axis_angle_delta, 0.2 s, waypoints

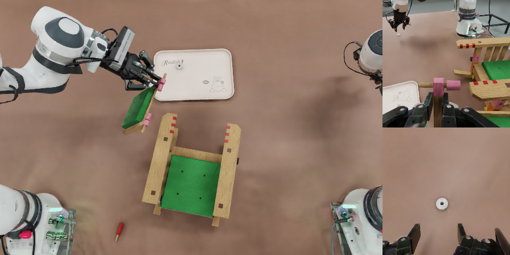R 483 -615 67, 26 -38 -89, -86 -52 -3, 56. L 358 122 238, -25 -80 -55, -95 30 -1, 14. Camera -82 7 1034, 35 2 -94, -1 -100 -2

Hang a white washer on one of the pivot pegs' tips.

right position: 1.9 -2.2 -0.6; rotation: -1.00 -0.01 0.00 2.0; gripper: 5.6
left position: 0.0 0.0 0.0; gripper: 0.0
